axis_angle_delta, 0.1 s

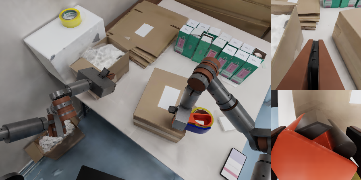R 426 -264 988, -1 -5 -100, 99 -11 0, 54. L 525 78 1023, 76 -31 -57, -38 -93 0, 0. Camera 133 -151 1678, 47 14 -87, 29 -96 1

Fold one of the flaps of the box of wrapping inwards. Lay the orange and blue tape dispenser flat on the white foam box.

right position: 1.8 3.8 -0.1; rotation: 0.00 0.00 1.00 17.6; gripper: 1.3
left position: -1.7 -3.6 0.3; rotation: 0.00 0.00 -1.00 7.6
